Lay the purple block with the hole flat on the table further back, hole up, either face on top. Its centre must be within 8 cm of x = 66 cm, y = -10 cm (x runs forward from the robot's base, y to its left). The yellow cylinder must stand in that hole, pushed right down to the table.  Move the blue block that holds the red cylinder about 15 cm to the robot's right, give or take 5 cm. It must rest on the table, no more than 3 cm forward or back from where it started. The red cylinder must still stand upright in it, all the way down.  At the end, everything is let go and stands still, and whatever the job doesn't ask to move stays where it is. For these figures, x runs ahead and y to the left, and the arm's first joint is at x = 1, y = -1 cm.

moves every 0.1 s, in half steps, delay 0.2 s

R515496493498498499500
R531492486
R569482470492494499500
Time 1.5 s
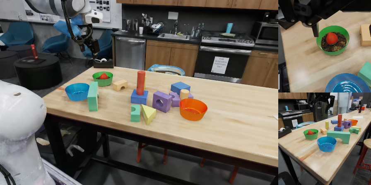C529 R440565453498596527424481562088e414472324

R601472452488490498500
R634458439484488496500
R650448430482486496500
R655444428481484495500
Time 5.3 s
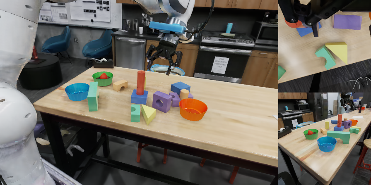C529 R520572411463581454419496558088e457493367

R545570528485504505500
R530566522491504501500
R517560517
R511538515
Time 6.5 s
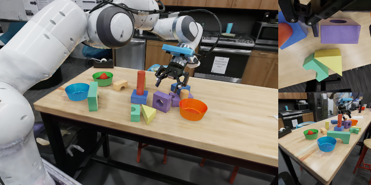C529 R529590413455569443421500561088e473521380

R496502505
R496502505
R496502505
R499502504
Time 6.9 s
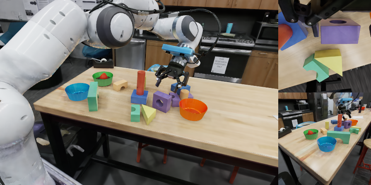C529 R529590413455569443422501562088e473521380

hold
hold
hold
R496514499
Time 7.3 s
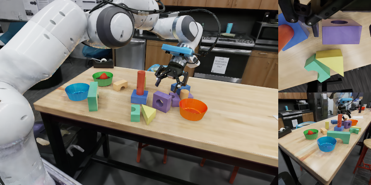C529 R529590414455569444422500563088e473521380

R493526495
R492542493
R492554493
R492554493
R492550493
R494534493
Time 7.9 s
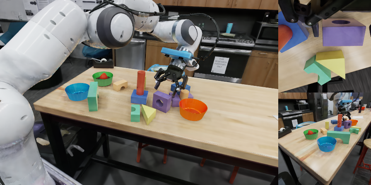C529 R528595413454569444422500563088e473521380

R495520496
R496510499
R498506499
R498506499
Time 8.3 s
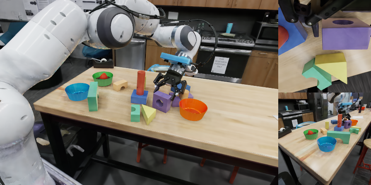C529 R528599413454568443422500563088e473521381

R496502499
R494498498
R494496498
R496494499
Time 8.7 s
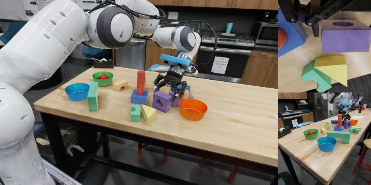C529 R528601413454569444422500563088e473521381

R499496497
hold
hold
R503504499
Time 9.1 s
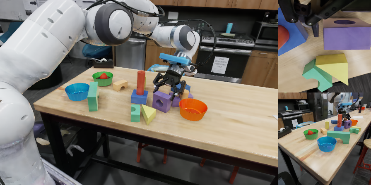C529 R527600413455569444422500563088e472519380

R504502500
R504502500
R504502500
R504502500500498500460
R504502500500498500460
